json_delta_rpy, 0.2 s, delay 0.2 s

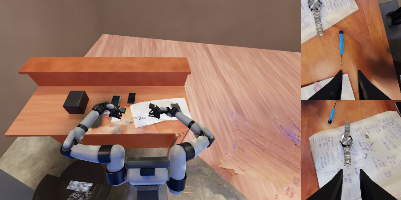R 479 -21 70, 8 78 -62, 99 -12 -1, 23. L 435 226 100, -11 -41 -91, -97 25 0, 21. Camera -121 0 1042, 62 -2 -79, -2 -100 2

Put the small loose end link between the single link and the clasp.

{"right": {"position": {"x": -0.8, "y": 0.3, "z": -1.7}, "rotation": {"roll": 0.1, "pitch": 0.2, "yaw": 0.1}}}
